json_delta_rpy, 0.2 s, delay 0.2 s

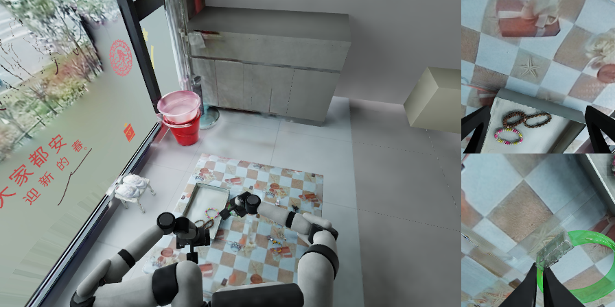R 469 -18 74, 4 5 -100, 89 46 5, 6. L 309 196 148, 2 4 -100, -2 100 4, 90. Camera -87 42 1148, 67 -3 -74, -9 -100 -3

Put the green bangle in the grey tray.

{"right": {"position": {"x": 5.9, "y": 27.7, "z": 0.9}, "rotation": {"roll": 0.3, "pitch": 0.0, "yaw": -1.0}, "grip": 0.00}}
